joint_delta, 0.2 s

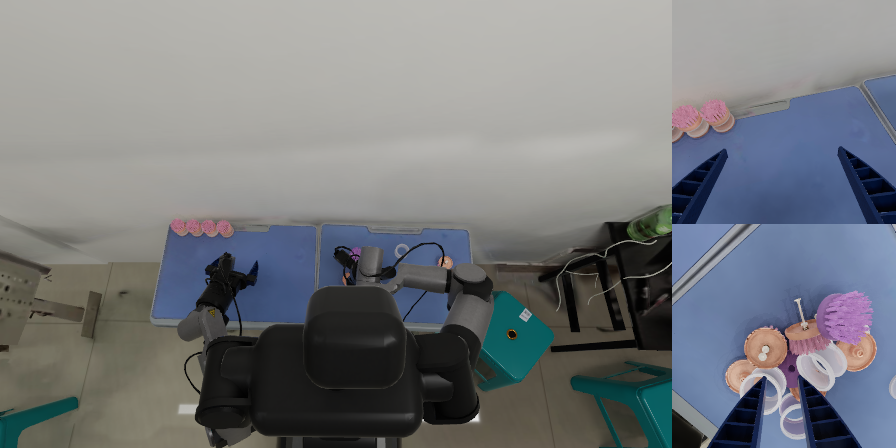R joints -50 -39 71 -108 138 -76 121, 304 -76 90, 18 9 -98, 75 -66 7, 28. L joints 23 9 24 -122 -125 -54 -43, 342 323 183, 80 -19 -56, -24 -97 -1, 102. Camera 19 -4 1364, 36 0 -93, -1 -100 -1

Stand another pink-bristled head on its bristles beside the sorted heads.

R492519509511504496510501
